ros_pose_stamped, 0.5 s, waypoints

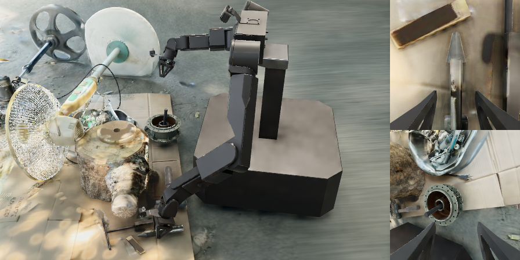R 568 -344 304, 27 48 -84, 1 -87 -49, 54. L 398 510 63, 31 18 -93, 42 -91 -3, 50. Base. Camera 46 1691 1386, 14 -81 -56, -99 -17 0
right_pose: {position: {x: 0.5680, y: -0.3436, z: 0.3038}, orientation: {x: -0.958, y: 0.031, z: -0.131, w: 0.253}}
right_gripper: {position: 0.0544}
left_pose: {position: {x: 0.3977, y: 0.5096, z: 0.0628}, orientation: {x: -0.961, y: -0.208, z: -0.175, w: 0.054}}
left_gripper: {position: 0.0505}
base: {forward: 0.0000, left: 0.0000, turn_left: 0.000}

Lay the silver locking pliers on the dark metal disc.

right_pose: {position: {x: 0.5683, y: -0.3433, z: 0.3036}, orientation: {x: -0.957, y: 0.031, z: -0.131, w: 0.256}}
right_gripper: {position: 0.0554}
left_pose: {position: {x: 0.3977, y: 0.5089, z: 0.0553}, orientation: {x: -0.960, y: -0.212, z: -0.177, w: 0.053}}
left_gripper: {position: 0.0500}
base: {forward: 0.0000, left: 0.0000, turn_left: 0.002}
